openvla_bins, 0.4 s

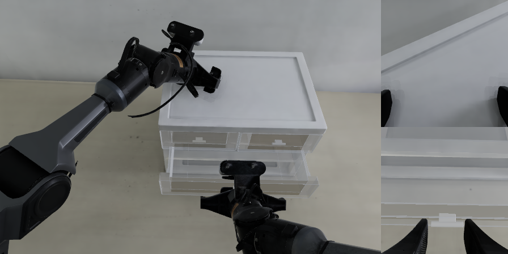R 103 146 652, 2 -5 100, 100 2 -2, 32. L 16 -134 704, 41 -14 90, 85 41 -32, 99. Camera 716, 0 -61 -79

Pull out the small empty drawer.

132 118 103 131 128 127 120 128 128 128 128 127 129 255
